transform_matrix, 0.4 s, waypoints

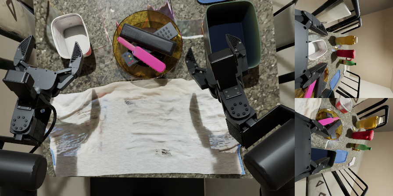R 454 -158 174, 77 13 -63, 32 -93 19, 88. L 471 226 175, 94 -14 -30, -15 -99 1, 108. Camera 287 -3 857, 4 0 -100, 1 -100 0
right matrix: 0.555 0.321 0.768 0.454 0.350 -0.927 0.134 -0.158 0.755 0.195 -0.627 0.174; gripper: 0.088
left matrix: 0.300 -0.145 0.943 0.471 -0.034 -0.989 -0.142 0.226 0.953 0.011 -0.302 0.175; gripper: 0.108

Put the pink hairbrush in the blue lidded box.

right matrix: 0.680 0.476 0.557 0.443 0.528 -0.845 0.078 -0.124 0.508 0.241 -0.827 0.165; gripper: 0.074
